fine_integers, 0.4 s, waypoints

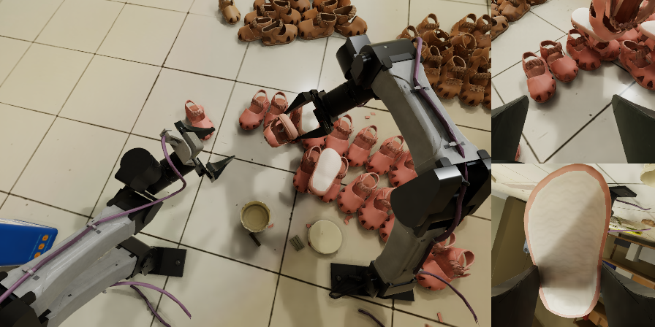R 333 -56 232, -21 74 -64, -80 -51 -33, 58. L 296 110 192, 65 -76 -4, -76 -64 -12, 86. Camera 58 3 722, 34 7 -94, 9 -100 -4
33282,-5559,23171,-21586,9800,7231,5755,29575,11030,19249,17359,-9280,17563,8624

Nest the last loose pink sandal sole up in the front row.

34015,-15575,21243,-25742,9339,2401,1745,35689,15520,18272,23279,-3194,15543,8700
